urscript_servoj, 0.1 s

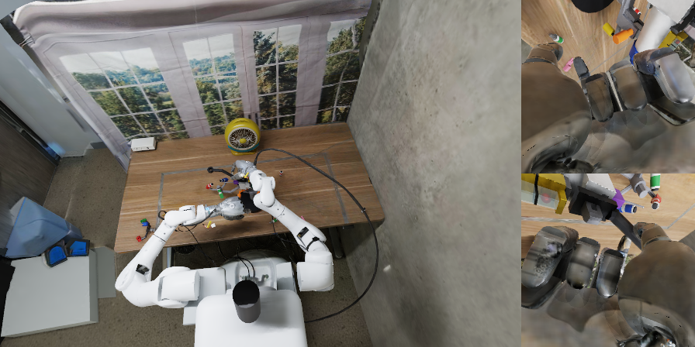R joints -26 -16 -43 -118 -51 -56 54, 577 72 239, 2 52 -85, -98 19 10, 10, tips -32 -156 234, -33 -175 235, -11 -149 138, 8 -150 135, 27 -154 126. L joints 53 54 17 -119 58 -45 -1, 392 15 162, 27 -34 -90, 42 -80 43, 18, tips -51 153 231, -49 178 231, -27 152 133, -6 155 129, 17 164 122. Camera -182 -35 1406, 55 -3 -84, -7 -100 -1
servoj([-0.4499, -0.2801, -0.7553, -2.0618, -0.8928, -0.9807, 0.9425]) # right
rq_move(227) # right
set_thumb([-0.032, -0.156, 0.234]) # right
set_index([-0.033, -0.175, 0.235]) # right
set_middle([-0.011, -0.149, 0.138]) # right
set_ring([0.008, -0.150, 0.135]) # right
set_little([0.027, -0.154, 0.126]) # right
servoj([0.9171, 0.9477, 0.2959, -2.0795, 1.0146, -0.7813, -0.0179]) # left
rq_move(206) # left
set_thumb([-0.051, 0.153, 0.231]) # left
set_index([-0.049, 0.178, 0.231]) # left
set_middle([-0.027, 0.152, 0.133]) # left
set_ring([-0.006, 0.155, 0.129]) # left
set_little([0.017, 0.164, 0.122]) # left

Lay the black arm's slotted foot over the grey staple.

servoj([-0.4576, -0.2810, -0.7458, -2.0621, -0.8864, -0.9749, 0.9356]) # right
rq_move(255) # right
set_thumb([-0.032, -0.155, 0.234]) # right
rq_move(202) # left
